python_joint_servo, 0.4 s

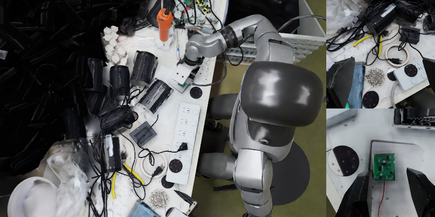R joints -21 -49 35 -17 -3 49 53, 215 -146 42, 10 32 -94, 96 -28 0, 39. L joints 21 40 73 -49 -16 74 -82, 159 278 237, 74 -33 -59, -37 -93 6, 80. Camera 190 208 1061, 6 -22 -97, -96 -27 0
right.servo_j([-0.368, -0.848, 0.608, -0.300, -0.055, 0.852, 0.920])
right.gripper.move(0.039)
left.servo_j([0.367, 0.698, 1.278, -0.858, -0.273, 1.297, -1.426])
left.gripper.move(0.080)

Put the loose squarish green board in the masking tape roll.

right.servo_j([-0.368, -0.848, 0.618, -0.298, -0.059, 0.855, 0.918])
right.gripper.move(0.040)
